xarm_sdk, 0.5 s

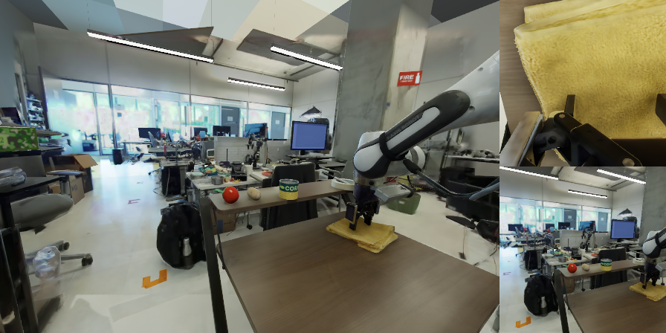R 746 -149 17, 3 -4 -100, -1 100 -4, 80. Camera 364 476 340, 90 -40 -18, -40 -92 3
arm.set_servo_cartesian([745.5, -149.5, 17.2, -177.8, 1.7, -179.4])
arm.set_gripper_position(765)

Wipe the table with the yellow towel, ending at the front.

arm.set_servo_cartesian([597.9, -148.6, 17.2, -180.2, 0.1, -180.1])
arm.set_gripper_position(768)
